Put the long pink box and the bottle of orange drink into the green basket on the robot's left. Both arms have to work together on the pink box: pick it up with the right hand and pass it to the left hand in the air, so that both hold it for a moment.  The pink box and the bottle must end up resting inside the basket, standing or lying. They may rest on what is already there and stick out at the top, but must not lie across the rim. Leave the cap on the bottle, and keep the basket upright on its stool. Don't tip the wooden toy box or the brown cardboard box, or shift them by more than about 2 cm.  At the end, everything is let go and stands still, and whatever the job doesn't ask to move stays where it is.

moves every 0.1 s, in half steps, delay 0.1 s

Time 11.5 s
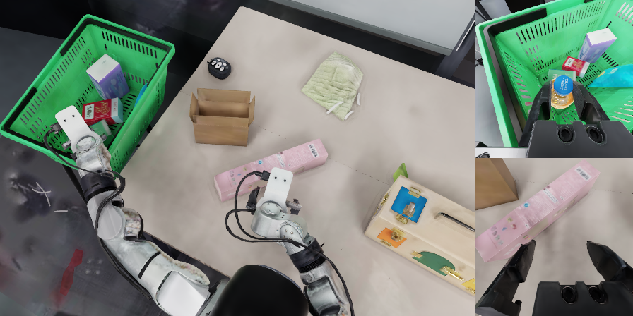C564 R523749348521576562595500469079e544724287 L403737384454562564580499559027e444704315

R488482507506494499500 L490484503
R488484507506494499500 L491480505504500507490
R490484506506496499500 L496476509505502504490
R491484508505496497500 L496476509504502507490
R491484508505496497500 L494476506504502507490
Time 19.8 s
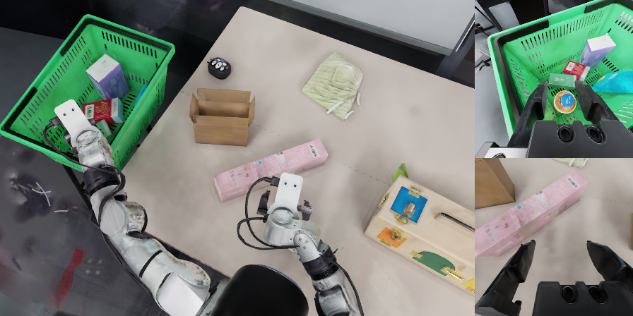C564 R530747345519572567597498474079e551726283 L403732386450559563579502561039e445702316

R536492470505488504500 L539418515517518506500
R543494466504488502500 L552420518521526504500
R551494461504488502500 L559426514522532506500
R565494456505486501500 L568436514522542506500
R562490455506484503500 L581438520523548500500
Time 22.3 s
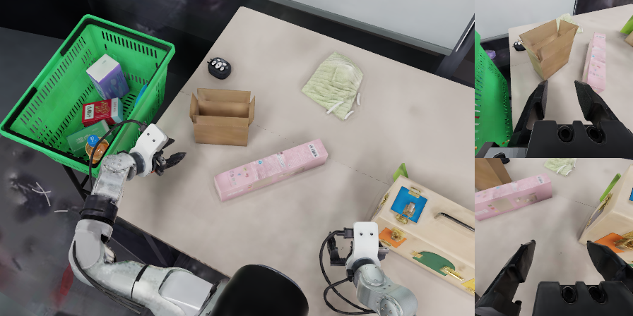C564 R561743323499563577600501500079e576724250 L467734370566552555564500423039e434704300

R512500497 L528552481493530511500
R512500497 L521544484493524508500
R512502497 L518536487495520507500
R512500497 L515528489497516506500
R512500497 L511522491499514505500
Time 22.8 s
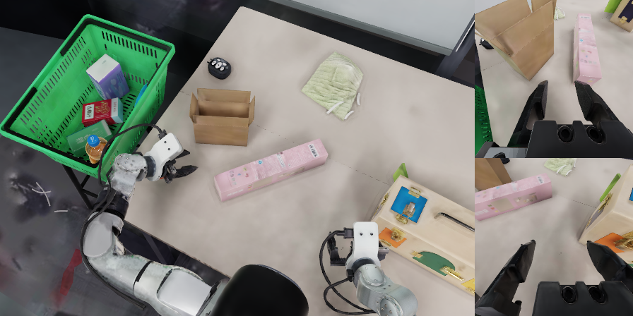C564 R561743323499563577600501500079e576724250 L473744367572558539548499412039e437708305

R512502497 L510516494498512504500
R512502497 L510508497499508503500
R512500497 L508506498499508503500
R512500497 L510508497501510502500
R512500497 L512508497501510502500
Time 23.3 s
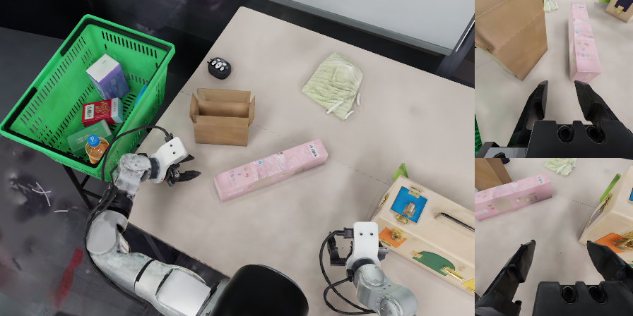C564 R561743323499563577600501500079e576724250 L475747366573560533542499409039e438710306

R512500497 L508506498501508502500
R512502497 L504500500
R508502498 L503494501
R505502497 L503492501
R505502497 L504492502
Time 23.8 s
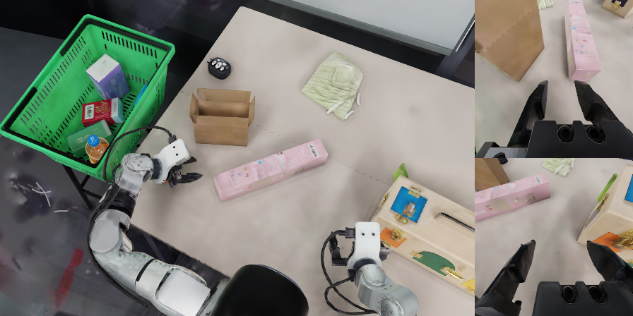C564 R563743322500563577600501499079e576724250 L476749365573561530538499408039e439711307

R503502498 L504492502
R503502498 L504492502
R503502498 L504492502
R503502498 L504492502
R503502498 L504492502
R503502498 L504492502
R503502498 L504492502
L502492503
L501494502
L501496502
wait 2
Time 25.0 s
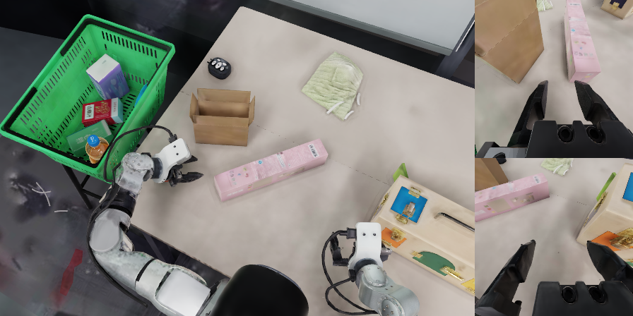C564 R563743322501564577600501498079e576724250 L477749365574561529538499407039e439711308

L506504503501500502467
L517512506501500502467
L538530513500498500480
L551546517
L558554517
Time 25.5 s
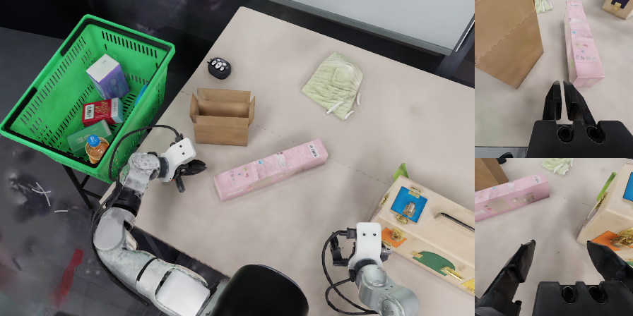C564 R563743322501564577600501498079e576724250 L482751367575559530537500407005e441713309

L557558515496500505500
L548548495497500506500
L540538477497500506500
L532518456
L534506446
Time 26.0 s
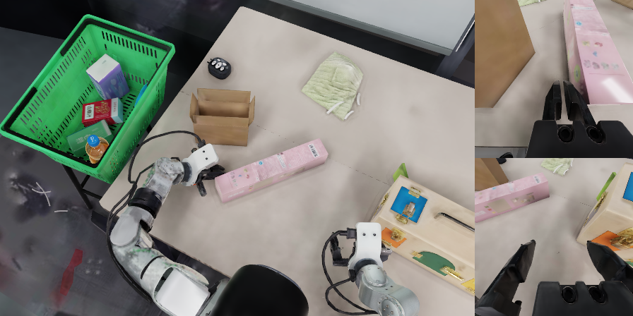C564 R563743322501564577600501498079e576724250 L492760367573562530538500408005e446719311

L534496439500502500500
L537488444
L541488444500500500500
L544490444
L545492446498500501500
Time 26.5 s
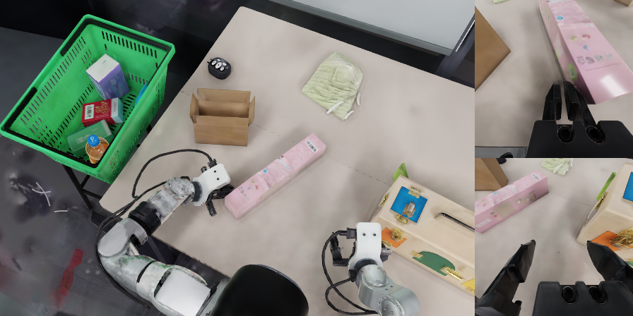C564 R563743322501564577600501498079e576724250 L498761355571564529538500407005e441719306

L545494446
L548496447
L550500446497502502500
L555502447
L556502449495502503500e524532505
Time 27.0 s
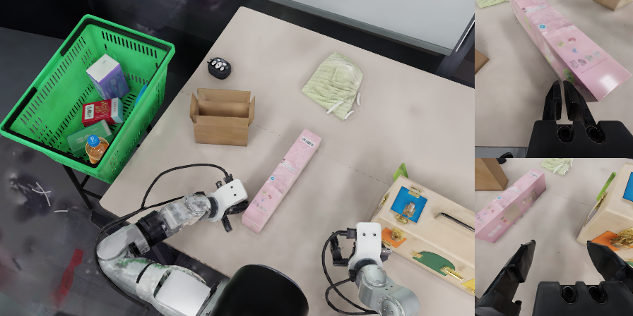C564 R563743322501564577600501498079e576724250 L508760345570565530538501408005e441720304

L556504454
L550504459496502505500
L536504470
L532504472
L528506477
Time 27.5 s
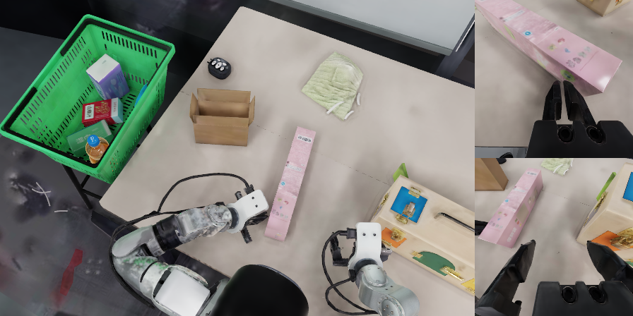C564 R563743322501564577600501498079e576724250 L518760339569566529538501408005e447726306

L531502478
L525502479497502502500
L521502481
L516502484
L516502484
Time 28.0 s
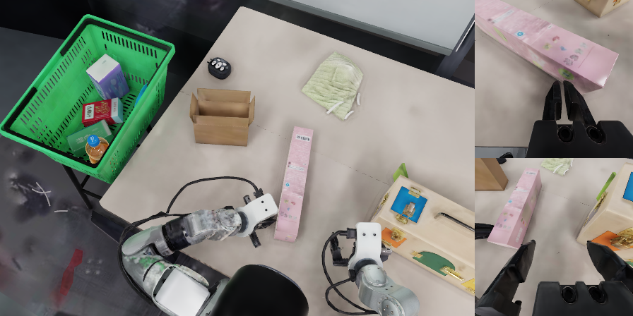C564 R563743322501564577600501498079e576724250 L522760337568568529539501408005e451728308

L519500485
L523498484
L517498486
L511500487
L506500490
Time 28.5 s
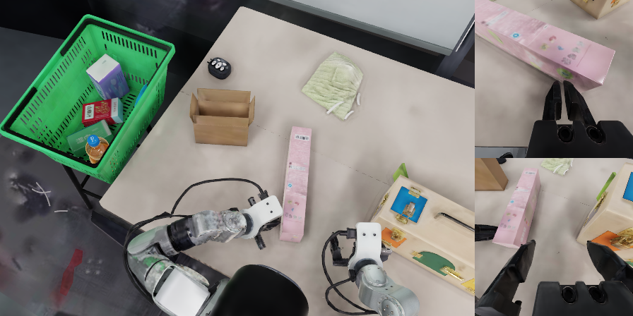C564 R563743322501564577600501498079e576724250 L525760336568568529539500408005e453730309

L506498490
L506498490
L506498490
L507498492
L507498492
L505500493
L505500493
L505500493
L506498494
L506498494
L506498494
L506498494
L506498494
L504498495
L502500496
hold
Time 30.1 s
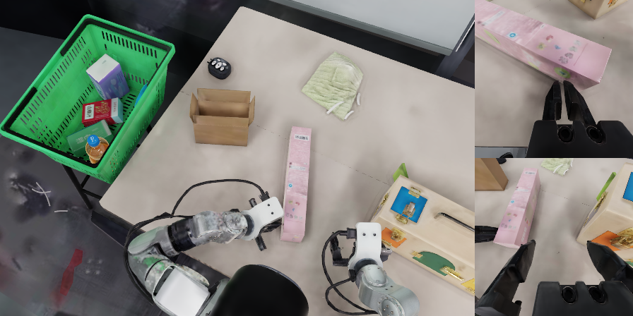C564 R563743322501564577600501498079e576724250 L525760335568568528538500407005e453730308

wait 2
L493490500
L482482501
L463464508498498497540
L450452513496496493540
L463458512498498492540
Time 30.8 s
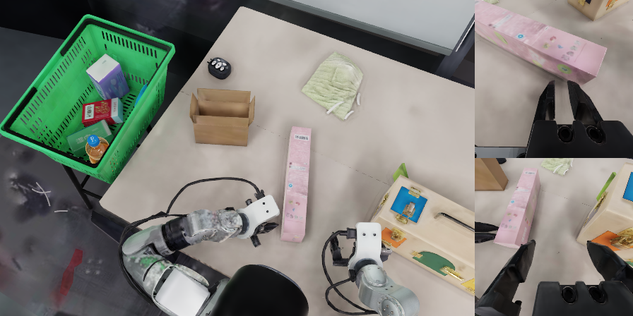C564 R563743322501564577600501498079e576724250 L521757335568568528538499408027e450728308

R494500506 L468450521494496482540
R486502512497500499500 L464444530492492474530
R484502512 L465452532491490477515
R466508522494500501500 L468444541492490470500
R454510533494502501500 L466440545489488465500
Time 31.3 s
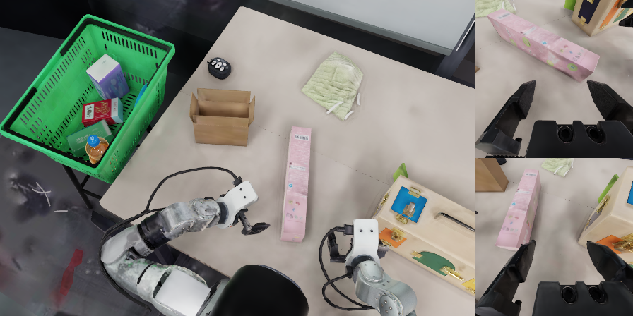C564 R562743324502564577600500497079e575725253 L514748339576560526540489409078e442722304

R455510530494500501500 L466452541491488473500
R458514531491502501500 L467446542492488470500
R452512537491502501500 L461442545491488468500
R454508533494500501500 L465454539491488473500
R458510531493502500500 L463450540490488471500
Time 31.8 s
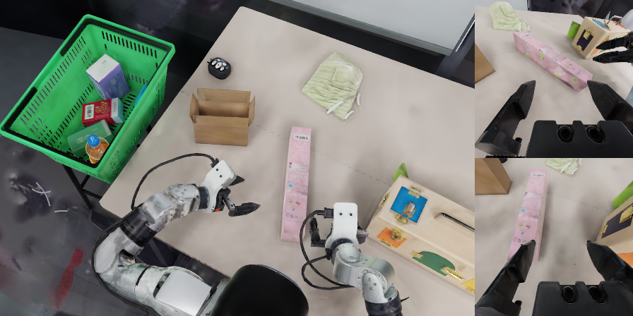C564 R552744332502567574600502495079e570727265 L507738346585544528542472414078e439720301

R452510537492504498500 L459444542488488468500
R453506534494502501500 L464454537489490474500
R458510531493502500500 L465456536490490475500
R462508531493502500500 L468458532490490475500
R455504535 L466458533490490475500
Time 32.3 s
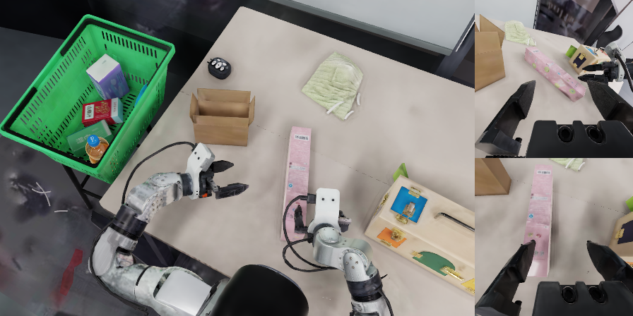C564 R544746339505571570600501492079e564727274 L501729353591529530541457419078e438719300

R476504523496502498500 L475470521493494483500
R480502518e474498522 L483478514497496490500
R476500518498500497500 L488482511498496492500
R474498519 L488484511499496494500
R483496519500500496500 L488486511499496494500
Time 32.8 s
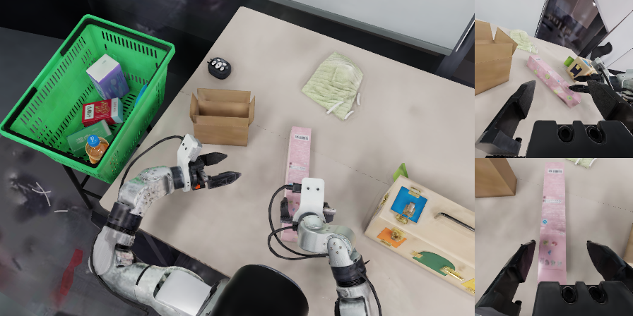C564 R538747344505573568600502491079e558726280 L497725356592521533539449423078e438719301

R483498514 L489486509
R480496514499500498500 L489486509499498494500
R485496511 L492488507
R484496512 L492490507
R484496512 L495492503
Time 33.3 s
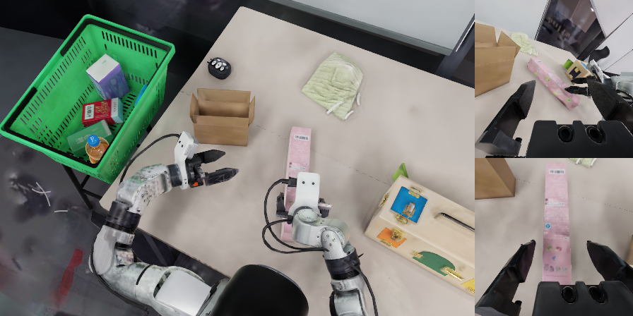C564 R536748346507575566599501488079e556725282 L496723357593519533538447424078e438718301

R483494510 L495494503
R485494506 L495494503
R489494504 L495494503
R490492503 L495494503
R490492503 L495494503
R490494503 L495494503
R490492503 L495494503
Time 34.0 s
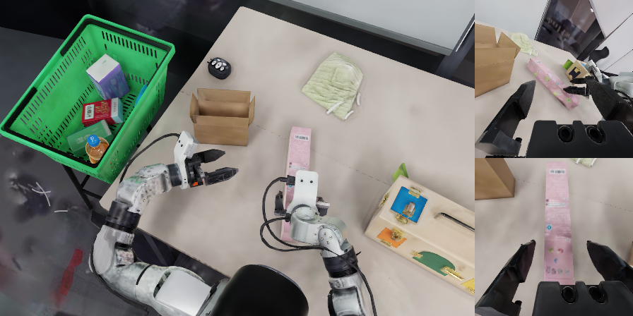C564 R536748347508575566599501488079e555724283 L496723358593518533538447424078e438718301

R490492503 L497498502
R490492503
R490494503
R490492503
R492494502
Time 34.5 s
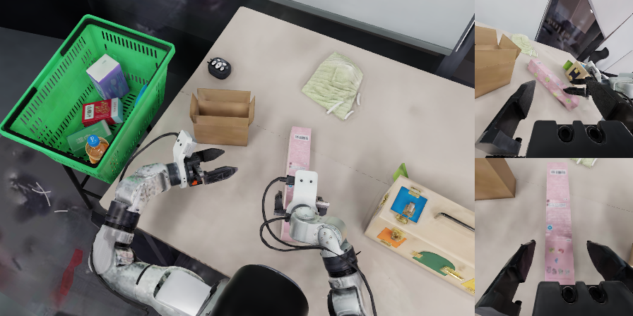C564 R535748347507575566599501488079e555724283 L496722358593518534538447424078e438718301

R492494502
R492494502
R492494502
R495496503
R497498502
hold
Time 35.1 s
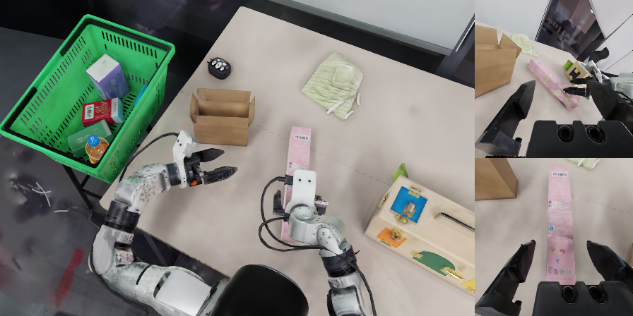C564 R535747347507574567599500489079e555724283 L496723358592518534538447424078e438718301

hold
hold
R500506507
R501512513
R506530527
R509542539
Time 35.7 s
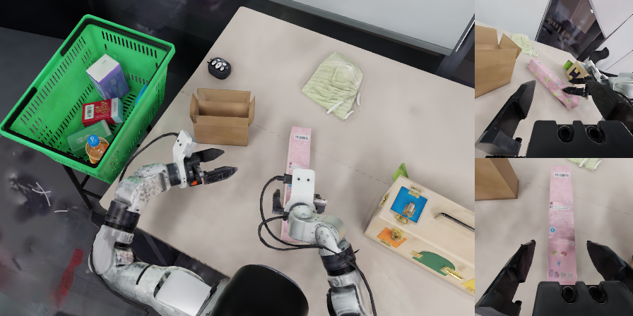C564 R534749349507574567600500490079e555723284 L496723358592518534538447424078e438718301

R513550546
R514554548
R514544536
R512534525
R510518513499504498489
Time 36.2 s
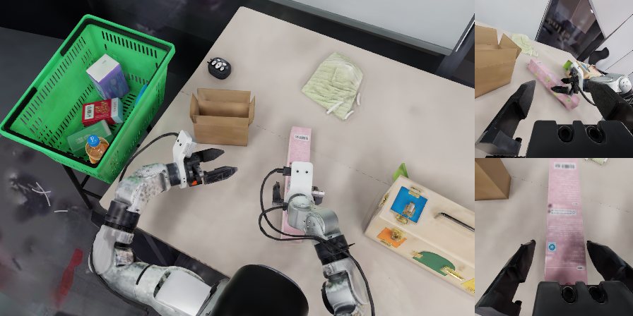C564 R535758357506574567600500490079e552720288 L496723358592518534538447424078e438718301

R506508506499504498489
R504502502500502500493
R504500502
R504498502
R505500501
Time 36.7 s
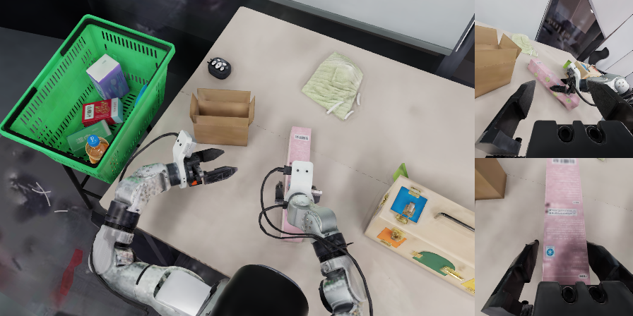C564 R536760359507574566599501489068e551720288 L496722358592518534538447424078e438718301

R504498502502500499460
R504498502502500499460
R503498501501502497460
R503498501500502500460
R504498500500502500460
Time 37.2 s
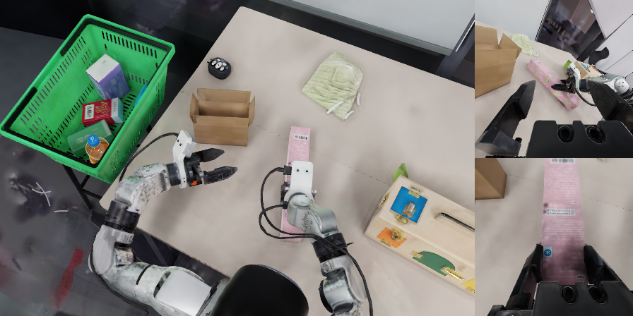C564 R536760359507574567599500489042e551719288 L496722358592518534538447424078e438718301

R503498501500500500460
R503498501500500500460
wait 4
R501490502
R501482502
R501462502503500501490
R500446500505496501490
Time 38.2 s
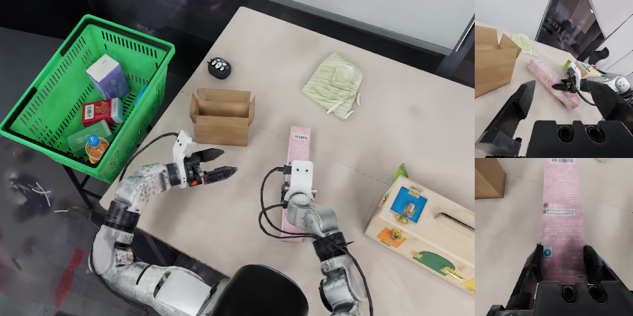C564 R536758358508575566599499489042e552719288 L496722358592518534538447424078e438718301

R502436496511490498490
R502432492515484498490
R503438489523476496490
R500446484528470496490
R502454480530468492490
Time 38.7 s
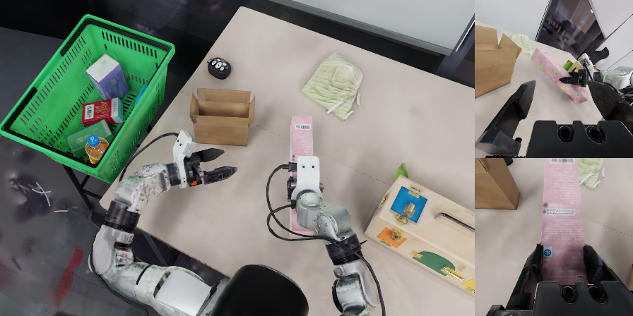C564 R538746357503568574600497499042e558718286 L496722358592518534538447424078e438718301

R499454482532466491490
R503452485533466490490
R505450485534466492490
R504450484534466492490
R504450484534466492490
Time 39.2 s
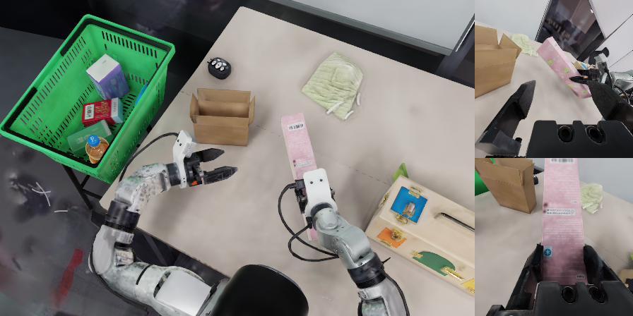C564 R540738352486551585597488523042e569718277 L496722358592518534538447424078e438718301

R505448485535466493490
R506446487537466492490
R508446486537468492490
R508444486537468492490
R510448485534470492490
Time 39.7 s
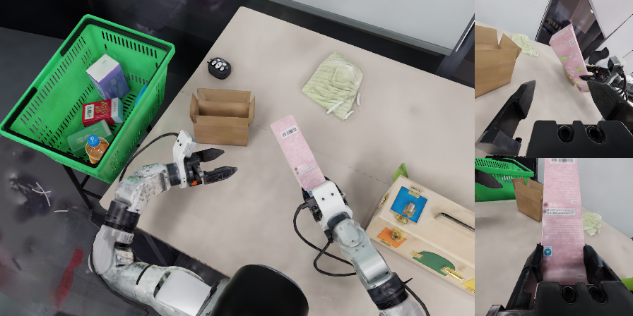C564 R541730348466534588587475543042e577715268 L496722358592518534538447424078e438718301

R509452488531474494490
R512464493523482496490
R511470496517490497490
R512478500513496499490 L505494501498500497500
R513484502509502499490e499508494 L513488502496502493500
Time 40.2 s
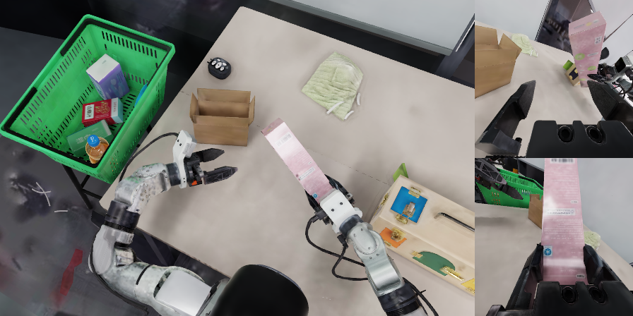C564 R541724346452522585578465553042e579715263 L496722358592518534538447424078e439718302

R512488505505504501490 L526474506490504483500
R512488505 L538468506485506474500
R508488502 L543462507482506469500
R508488502 L541466507482508469500
R508490502 L535470505482508473500
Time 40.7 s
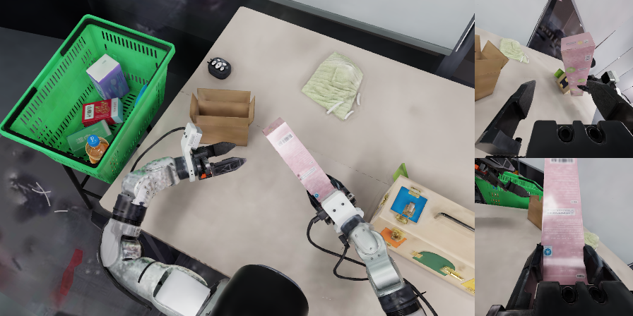C564 R542723346452521585577464552042e579715263 L502715360595505530526437427078e442720306

R509490504 L528476505485506478500
R509490504 L524480502488504484500
R509490504 L520484502492504486500
R509490504 L519486501493504488500e526518513
R509490504 L517488502494504490500e528520512
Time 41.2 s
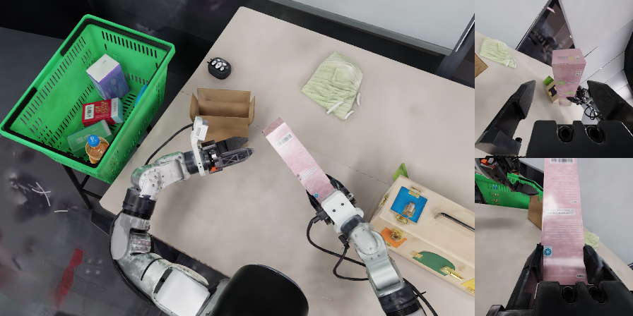C564 R542723346452521585578464552042e579715263 L507710361596493527514428432078e446722310

R508492502 L512492500496504493500
R504494500 L508492502497502495500
R503496501 L513490502496502493500
L514488501496504493500
L511490498497504495500
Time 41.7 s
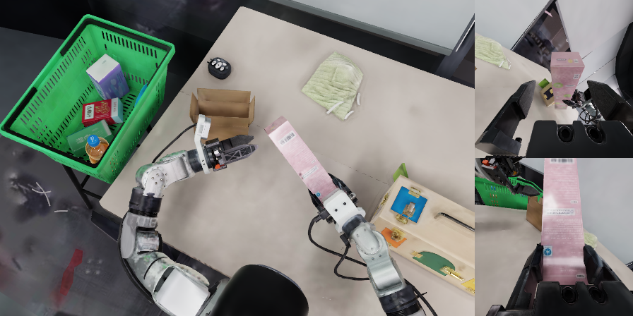C564 R543722346453520586578464551042e579715262 L509707362596487527508425434078e450724311

L507498496e514508504
L507500496e511508503
L505500497
L504500500
L506498499
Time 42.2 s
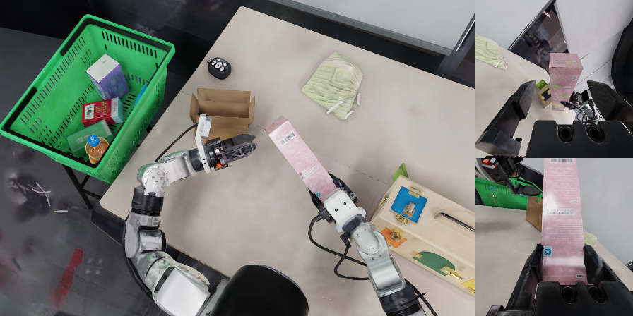C564 R543722346453519586578464551042e579715262 L509707362596486526506424435078e451725312

L506500499
L505498497
L505498497
L505498497
L505500497
L505500497
L505500497
L505498497
L505498497
L505500497
L505500497
L505500497
L503500498
L503500498
L504500500
L504500500
L503500498
L503502498
L503502498
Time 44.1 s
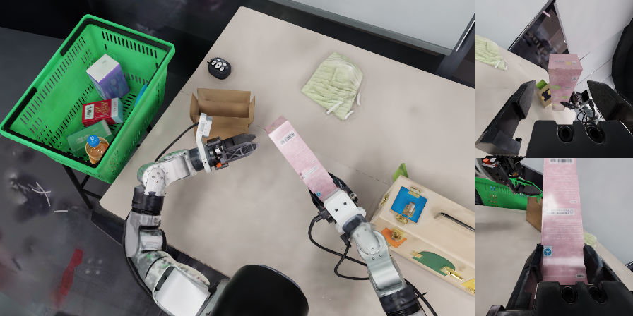C564 R543722346453519586578464551042e579715262 L510706362596486526506424435078e452725312

L511500498
L520496498
L540490502503500501500
L550488503
L545490502
L537496504e536510514
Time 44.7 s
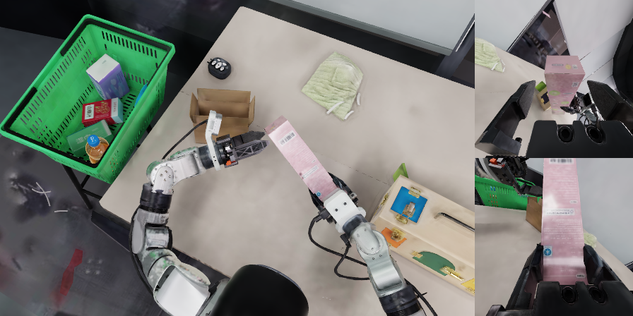C564 R543722346453519586578464551042e579715262 L515705362596486526507425434078e455726314

L534496503e536508514
L531498505
L525502507
L524502505
L522502501
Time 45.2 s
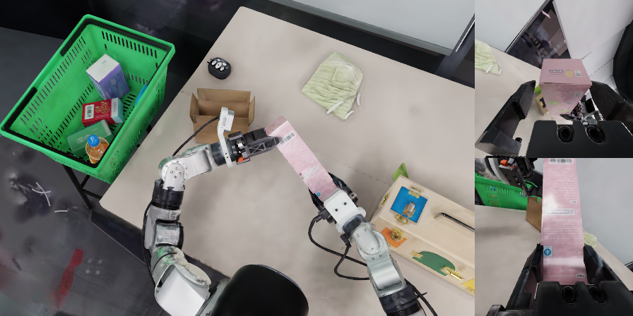C564 R543722346453519586578464551042e579715262 L521704364596486526507425434078e460727317

L520500502
L522500501
L522500501
L516500500
L512500500
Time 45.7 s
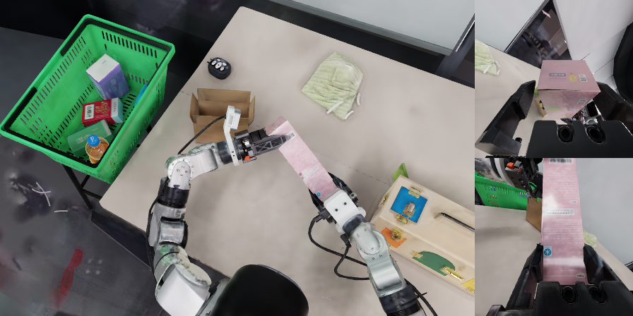C564 R543722346453519586578464551042e579715262 L524703365596486526507425434078e463727318

L508500498501502502460
L508500498501502502460
L507498496500502500460
L508500498500502500460
L508500498500502500460
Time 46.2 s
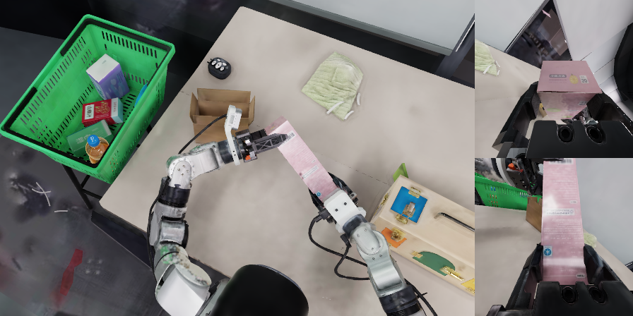C564 R543722346453519586578464551042e579715262 L525703365596486526507425434056e463727318

L508500498500502500460
L507500496500502500460
L507500496
L507500496
L507500496
L507500496
L507498496
L507500496
L507500496
L505500497
L505500497
L504500495
L504500495
L504500495
L504500495
L504500495
L504500495
L504500495
L504500495
L504500495
L504500495
R497500499500498500538 L502500496
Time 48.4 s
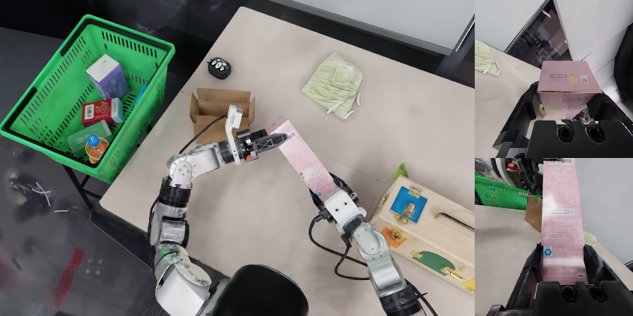C564 R543722346454519586579464550042e579715262 L525704365595486526507425434056e463727318

R497500499500498500538 L502500496
R500500500500500500532 L502498496
R503504501499502498512 L496490505
R504504500 L496490505
R504506500 L496490505
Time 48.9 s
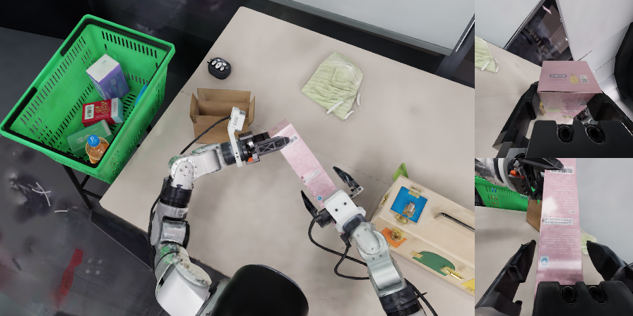C564 R542721346453518586578463551078e579715262 L526705364596488525508425435056e463727318

R504506500 L496490505
R504506500 L496490505
R504506500 L496488505
R506506499 L496490505
R514504485 L495492503
R521500469 L497492502
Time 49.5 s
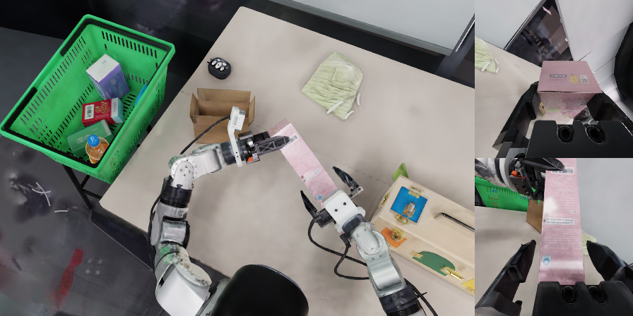C564 R542721346452518586578463551078e579715261 L526705364596488525507425435056e463727318

R535496448 L497492502
R537490437 L495494503
R544490433 L492490509502496499490
R545490435 L487486514503492498490
R550494439 L476478530505484497490
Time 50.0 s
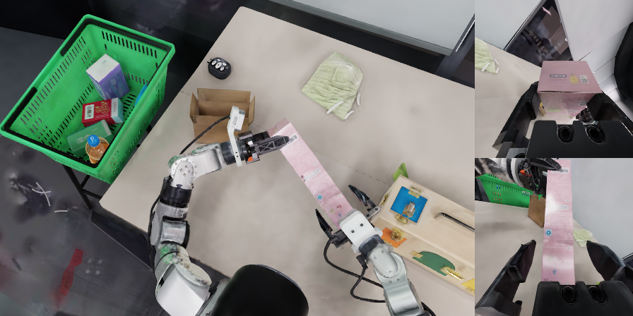C564 R550721334454520586578463550078e582712249 L526704364596488525508425434056e463727318

R550496443 L468470544509478495490
R536494463 L457462557510472494490
R524496482 L450460566510466494490
R512498493 L443456565510464494490
R511506496 L441456566510464494490
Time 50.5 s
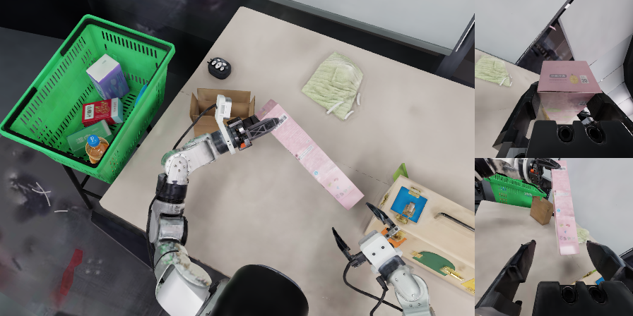C564 R557719325452517586577462551078e582708239 L519699374590484540517428432056e463725319

R512508497 L439454563510464494490
R511508498 L437456559510464494490
R511508498 L435456556511464496490
R511508498 L432454553511466496490
R511508498 L430454550511466496490
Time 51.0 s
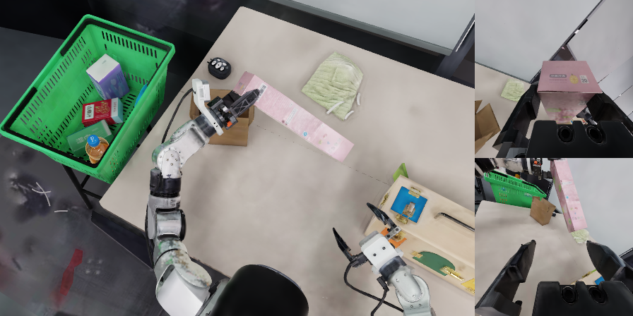C564 R557719325452517586577462551078e582708239 L507690386577477559531432433056e462721321

R511508498 L428454546511466496490
R511508498 L426452543511464496490
R511508498 L425450541511464496490
R508506498 L422450536511464496490
R506504499 L421452534511464496490
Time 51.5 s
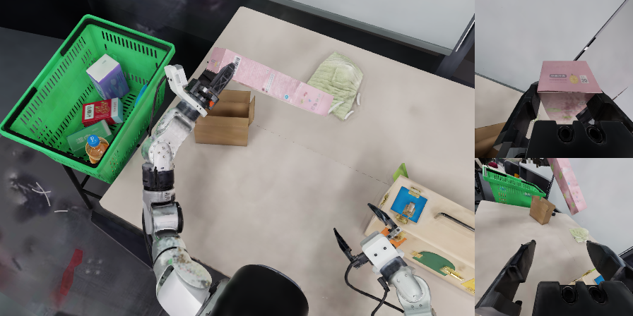C564 R558720325453518586578463550078e582708239 L493681395561471574544436438056e461717323

R503504498 L419454531511464498490
L418456526511464498490
L415460524509460504490
L415462524508458507490
L415470521505456513490
